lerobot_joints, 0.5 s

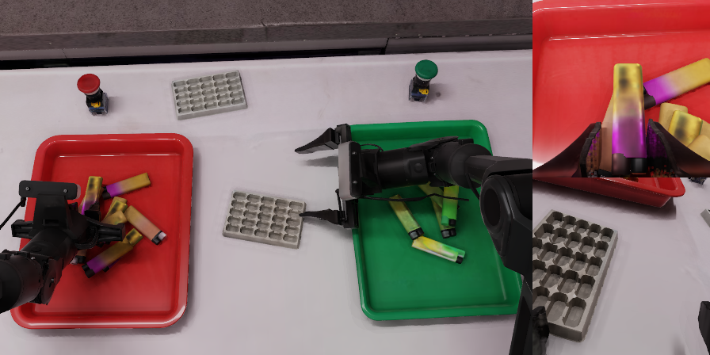R joints 2 129 -66 -97 -61 23, 386 -84 33, 12 88 -47, 97 -2 23, 100. L joints -4 101 -29 9 -24 -8, 357 260 35, 70 -8 -71, -11 -99 0, 30. Camera -2 0 871, 43 -2 -90, -6 -100 0
{"right_j1.pos": 2.3, "right_j2.pos": 129.0, "right_j3.pos": -66.1, "right_j4.pos": -97.3, "right_j5.pos": -61.4, "right_j6.pos": 22.5, "right_grip.pos": 100, "left_j1.pos": -3.9, "left_j2.pos": 101.1, "left_j3.pos": -28.9, "left_j4.pos": 8.8, "left_j5.pos": -24.3, "left_j6.pos": -7.9, "left_grip.pos": 30}

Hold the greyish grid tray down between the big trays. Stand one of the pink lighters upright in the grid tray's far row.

{"right_j1.pos": 2.7, "right_j2.pos": 129.5, "right_j3.pos": -66.3, "right_j4.pos": -97.9, "right_j5.pos": -60.6, "right_j6.pos": 21.9, "right_grip.pos": 100, "left_j1.pos": -4.5, "left_j2.pos": 101.0, "left_j3.pos": -29.2, "left_j4.pos": 8.3, "left_j5.pos": -23.4, "left_j6.pos": -6.8, "left_grip.pos": 30}
